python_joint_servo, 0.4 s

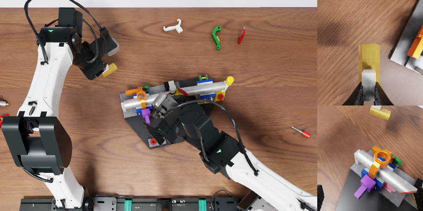R joints 43 72 39 2 -6 -6, 269 26 177, 55 65 -52, 78 -63 4, 94. L joints 0 113 101 -66 16 50, 424 204 154, 20 -27 -94, -79 -62 1, 12. Camera 41 24 908, 32 0 -95, 0 -100 0
right.servo_j([0.757, 1.261, 0.683, 0.030, -0.103, -0.097])
right.gripper.move(0.094)
left.servo_j([0.004, 1.978, 1.757, -1.151, 0.286, 0.866])
left.gripper.move(0.012)

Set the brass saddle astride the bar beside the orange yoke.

right.servo_j([0.799, 1.258, 0.614, 0.137, -0.010, 0.012])
right.gripper.move(0.095)
left.servo_j([0.007, 1.788, 1.541, -1.163, 0.411, 1.121])
left.gripper.move(0.000)
